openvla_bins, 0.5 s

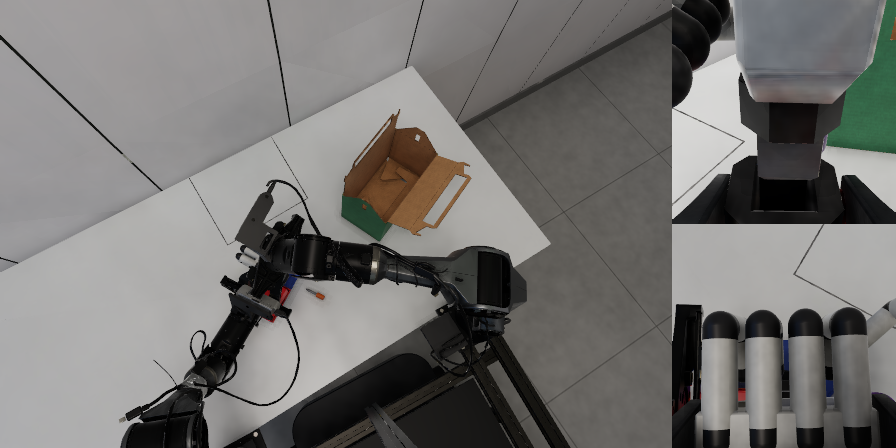R -139 59 792, -46 5 88, 45 -84 29, 68. L -139 101 897, 44 -77 46, 89 42 -15, 44. Camera 1038, 0 -31 -95

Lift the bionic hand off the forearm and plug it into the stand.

160 132 123 133 120 131 70 128 118 116 141 132 126 0
